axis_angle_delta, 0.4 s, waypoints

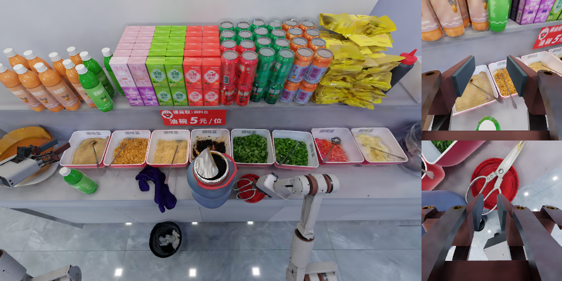R 651 -224 137, 30 10 -95, -50 -83 -25, 20. L 758 504 302, 87 -27 -42, -30 -95 0, 46. Base. Camera 395 -41 882, 54 1 -84, 0 -100 -1

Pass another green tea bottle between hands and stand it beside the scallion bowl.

right position: 0.5 0.2 10.2; rotation: 0.00 -0.69 0.73 25.8; gripper: 2.0
left position: 9.4 -4.3 9.1; rotation: 0.01 0.03 1.00 9.7; gripper: 4.7
base: 0.0 0.0 0.0
